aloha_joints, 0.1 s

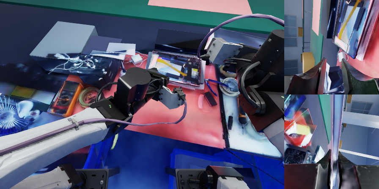R joints -4 62 47 -1 20 -85, 352 -348 281, 88 -41 -26, 24 -10 97, 8. L joints -45 85 43 23 -4 71, 350 -49 180, 73 -61 -30, -42 -5 -91, 30. Camera 61 -2 558, 47 0 -88, 0 -100 0
[-0.781, 1.476, 0.758, 0.405, -0.076, 1.237, 0.34, -0.076, 1.082, 0.819, -0.017, 0.349, -1.483, 0.09]

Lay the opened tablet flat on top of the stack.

[-0.702, 1.235, 0.754, 0.036, -0.146, 1.014, 0.33, 0.140, 0.964, 0.708, -0.102, 0.517, -1.399, 0.00]
